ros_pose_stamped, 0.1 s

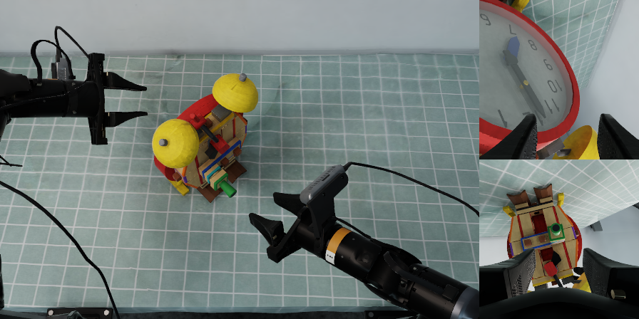R 196 -48 181, 53 70 -48, -68 69 27, 53. L 373 177 232, 33 -74 -58, 87 0 49, 35. Camera -7 -3 852, 40 0 -92, 1 -100 0
right_pose: {position: {x: 0.1958, y: -0.0477, z: 0.1811}, orientation: {x: -0.262, y: 0.819, z: 0.296, w: 0.416}}
right_gripper: {position: 0.0533}
left_pose: {position: {x: 0.3729, y: 0.1769, z: 0.2324}, orientation: {x: 0.697, y: 0.552, z: -0.115, w: 0.443}}
left_gripper: {position: 0.0352}

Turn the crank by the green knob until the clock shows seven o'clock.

right_pose: {position: {x: 0.1935, y: -0.0535, z: 0.1768}, orientation: {x: -0.262, y: 0.825, z: 0.290, w: 0.408}}
right_gripper: {position: 0.0553}
left_pose: {position: {x: 0.3729, y: 0.1768, z: 0.2326}, orientation: {x: 0.697, y: 0.552, z: -0.115, w: 0.443}}
left_gripper: {position: 0.0361}
